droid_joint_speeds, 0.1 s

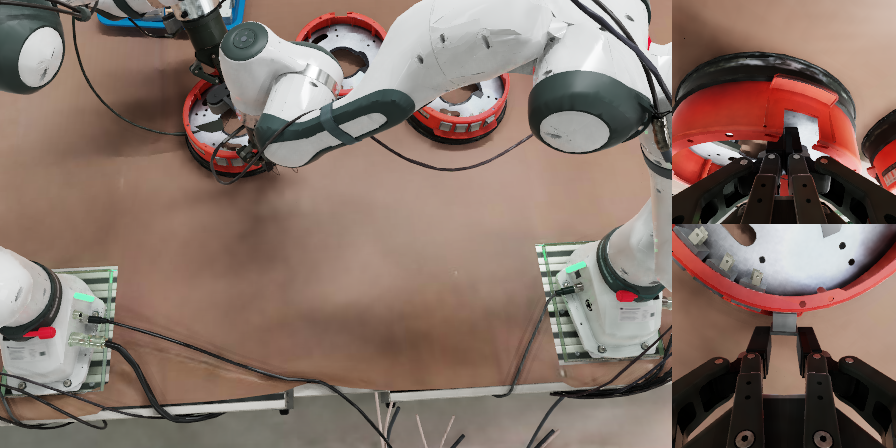R joints 61 37 6 -95 -6 131 34, 268 101 66, 0 0 -100, 60 -80 0, 24. L joints -34 33 7 -107 -33 117 -37, 435 181 48, -44 -23 -87, 49 -87 -2, 0. Camera -249 8 1085, 34 -2 -94, -7 -100 0

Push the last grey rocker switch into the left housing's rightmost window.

[0.00, 0.01, 0.00, 0.02, 0.00, 0.00, -0.01, 1.00, 0.00, 0.00, 0.00, 0.00, 0.00, 0.00, 0.00, 1.00]
